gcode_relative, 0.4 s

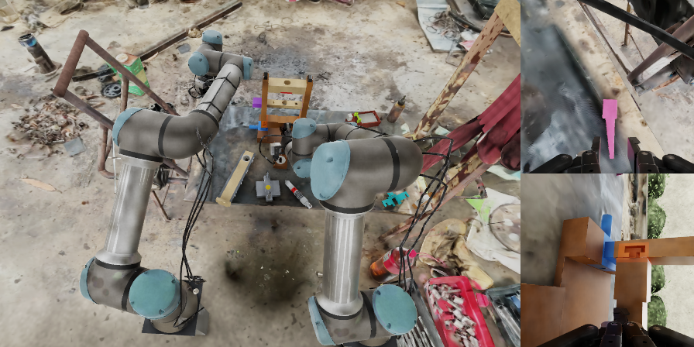R 706 -23 66, 90 23 -38, 37 7 93, 0. L 809 290 71, -15 9 -98, 48 88 0, 33. Camera -135 47 1015, 54 1 -84, 6 -100 2

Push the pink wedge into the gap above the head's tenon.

T1 G91 G1 X0.0 Y0.0 Z0.0 A0.0 B0.0 C0.0 S0.0
T2 G91 G1 X-2.8 Y0.3 Z-36.0 A0.0 B0.0 C-0.7 S32.5
